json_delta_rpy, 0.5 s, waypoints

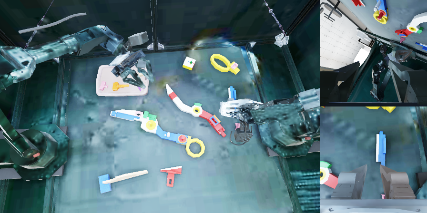R 109 -276 70, 50 -5 -86, -11 -99 0, 25. L 163 47 195, -69 -63 -35, 71 -50 -51, 54. Camera -168 27 795, 37 -3 -93, -9 -100 -1

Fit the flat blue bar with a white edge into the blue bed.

{"right": {"position": {"x": 1.2, "y": -9.1, "z": -9.5}, "rotation": {"roll": -1.0, "pitch": -0.1, "yaw": -1.0}}, "left": {"position": {"x": 0.6, "y": 0.6, "z": 0.0}, "rotation": {"roll": 0.2, "pitch": -0.1, "yaw": 0.2}, "grip": 0.99}}
